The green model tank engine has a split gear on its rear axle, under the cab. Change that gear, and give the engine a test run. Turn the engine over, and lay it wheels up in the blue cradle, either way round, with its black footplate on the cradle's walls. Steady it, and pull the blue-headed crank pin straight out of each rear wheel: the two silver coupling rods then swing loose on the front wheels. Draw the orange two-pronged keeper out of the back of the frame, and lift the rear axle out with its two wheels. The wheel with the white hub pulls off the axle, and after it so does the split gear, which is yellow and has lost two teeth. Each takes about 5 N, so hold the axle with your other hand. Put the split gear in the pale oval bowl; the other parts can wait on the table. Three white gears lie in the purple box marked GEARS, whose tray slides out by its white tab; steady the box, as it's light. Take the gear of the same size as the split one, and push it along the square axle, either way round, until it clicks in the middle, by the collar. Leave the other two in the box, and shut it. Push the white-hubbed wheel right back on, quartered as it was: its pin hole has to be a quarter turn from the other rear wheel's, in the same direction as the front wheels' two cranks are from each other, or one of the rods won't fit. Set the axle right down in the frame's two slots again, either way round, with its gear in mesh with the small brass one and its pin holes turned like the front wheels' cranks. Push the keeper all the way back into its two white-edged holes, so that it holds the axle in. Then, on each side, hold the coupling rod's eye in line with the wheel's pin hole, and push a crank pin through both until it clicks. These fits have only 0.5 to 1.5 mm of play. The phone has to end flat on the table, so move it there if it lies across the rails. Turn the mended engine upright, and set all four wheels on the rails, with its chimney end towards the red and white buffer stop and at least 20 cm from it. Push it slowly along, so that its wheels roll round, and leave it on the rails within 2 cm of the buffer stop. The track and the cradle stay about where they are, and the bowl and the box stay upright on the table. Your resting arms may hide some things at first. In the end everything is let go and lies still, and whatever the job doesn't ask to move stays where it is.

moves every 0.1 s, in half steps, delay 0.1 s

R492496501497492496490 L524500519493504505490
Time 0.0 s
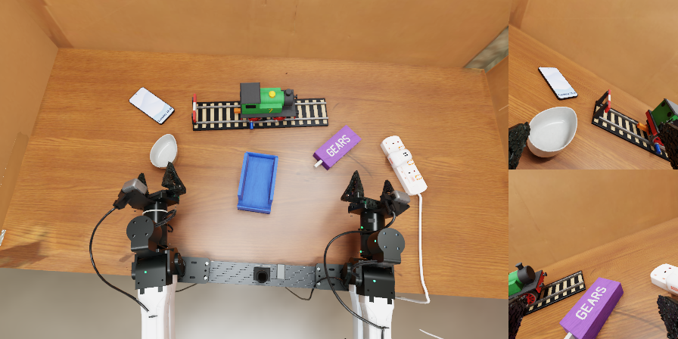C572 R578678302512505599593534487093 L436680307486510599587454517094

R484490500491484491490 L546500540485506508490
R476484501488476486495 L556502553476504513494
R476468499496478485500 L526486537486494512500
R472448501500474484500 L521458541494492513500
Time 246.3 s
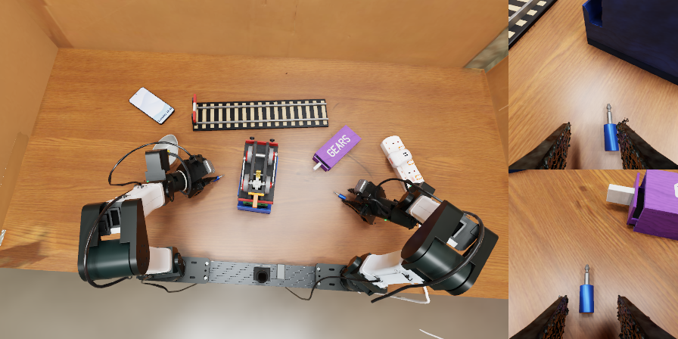C572 R574718298434561544554497584034 L470717317568561540546507411033

R484524500493500505500 L511542475484498498500
R482522498491500507500 L511542473484498498500
R484516496491500507500 L509536473486498496500
R486512496493500507500 L508530471486498496500
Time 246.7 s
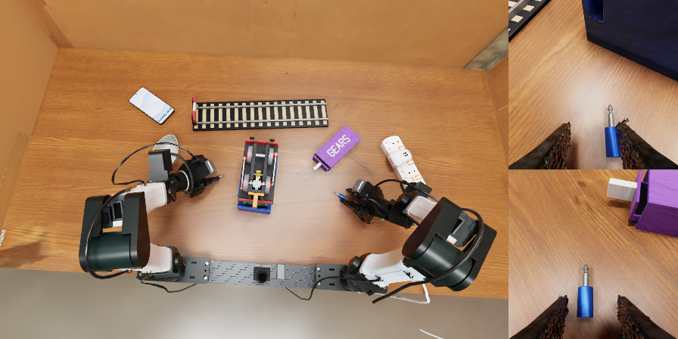C572 R573721299434561544554497584034 L471720317568561540546507411033

R488510497493500505500 L506528470486498496500
R488508497493498505500 L505524472486498498500
R488508497493498505500 L505524472486498498500
R490508499495498505500 L505524472486498498500
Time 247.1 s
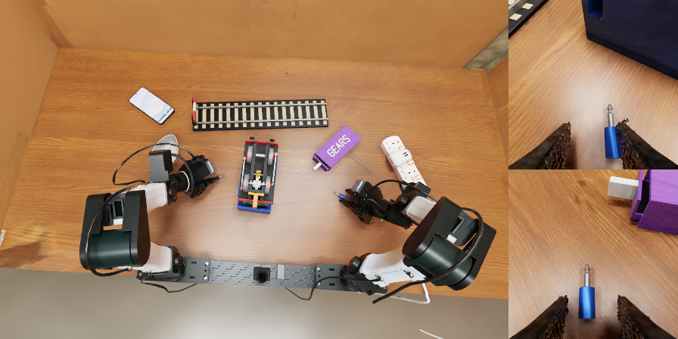C572 R573721298434561544554498584034 L471721317568561540546506412033

R494506499 L505520476488498499500
L504512486494498499500
L501506494
R500498504
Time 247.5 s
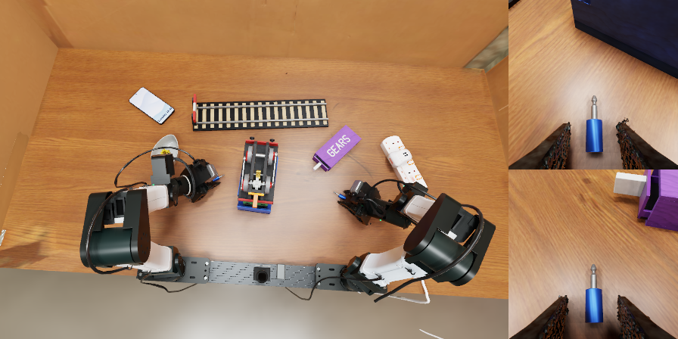C572 R572722298433561542554501584034 L472723314568563537547501412033

R500498504
R502496504
R502498502
R502498502
R502498502
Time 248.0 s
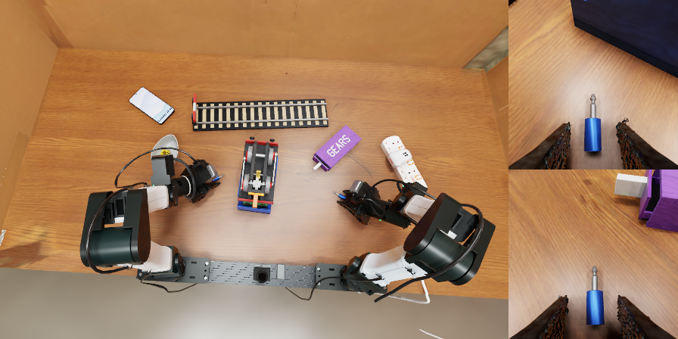C572 R571722298432560542554501584034 L472723313568563537547501412033

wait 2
R502498502500500498466 L500500502500500500467
R502498502500500498466 L500500502500500500467
R502498502500500498489 L500498502500500500489
R502498502500500498490 L500498502500500500490
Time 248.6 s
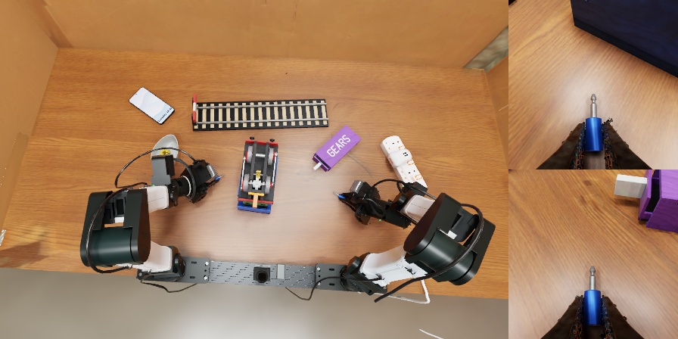C572 R571722298432560542554502584011 L472724313568563537547501412011

R502498502500500498490 L500498502500500500490
R502498502500500498490 L500498502500500500490
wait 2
R504498502
hold
R496472502500498500490 L500468498500506500490
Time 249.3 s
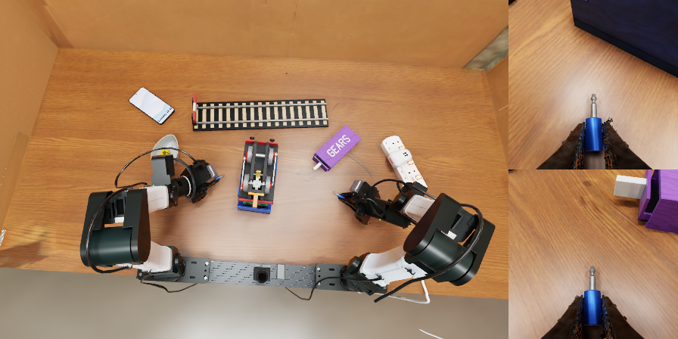C572 R571722298432560542554501584011 L472724313568563537547501412011

R488444499498496500490 L500436496500512498490
R464438502496488500490 L502424498506520499490
R445448503496482500490 L504422515516530498490
R434462500490480503490 L505434513517532496490
